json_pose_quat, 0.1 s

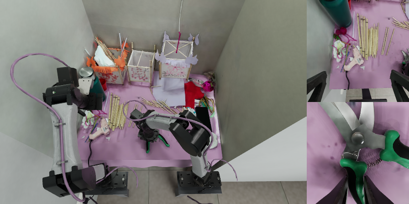R 209 21 18, -3 0 -100, -28 -96 1, 21. L 272 274 307, 45 0 -89, -2 -100 -1, 90. Camera -117 10 932, 53 -2 -85, -1 -100 1
{"right": {"position": [0.209, 0.021, 0.018], "rotation": [0.003, 0.990, -0.143, -0.017], "gripper": 0.021}, "left": {"position": [0.272, 0.274, 0.307], "rotation": [0.003, -0.972, 0.009, -0.233], "gripper": 0.090}}

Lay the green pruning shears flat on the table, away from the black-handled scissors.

{"right": {"position": [0.214, 0.020, 0.017], "rotation": [0.003, 0.989, -0.148, -0.001], "gripper": 0.000}}
